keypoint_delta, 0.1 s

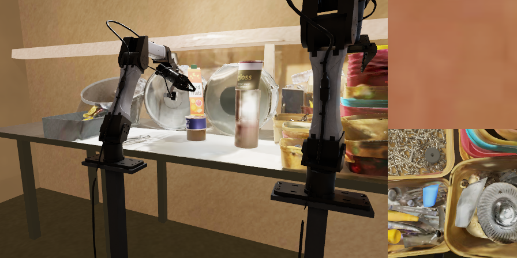R 450 -30 810, 20 88 42, 91 -1 -42, 93. L 3 49 1215, 84 52 -16, 14 9 99, 62. Camera 280, 0 19 98, 100 0 0

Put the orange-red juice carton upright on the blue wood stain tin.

R500500500495500502504501498 L498503496499497498504506517
